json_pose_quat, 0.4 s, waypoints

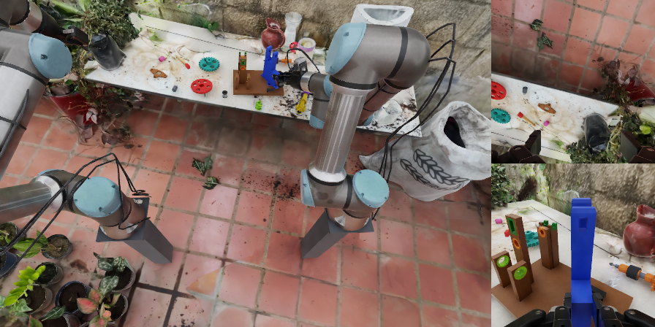R 578 -193 94, 71 52 -48, 58 -81 -3, 25. L 377 473 397, 51 -1 -86, -2 100 -2, 88. Camera -341 3 944, 49 -4 -87, -4 -100 2
{"right": {"position": [0.578, -0.193, 0.094], "rotation": [0.167, -0.822, -0.255, -0.482], "gripper": 0.025}, "left": {"position": [0.377, 0.473, 0.397], "rotation": [0.262, -0.010, 0.965, -0.006], "gripper": 0.088}}

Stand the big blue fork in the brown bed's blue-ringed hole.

{"right": {"position": [0.579, -0.194, 0.087], "rotation": [0.166, -0.822, -0.254, -0.482], "gripper": 0.000}}
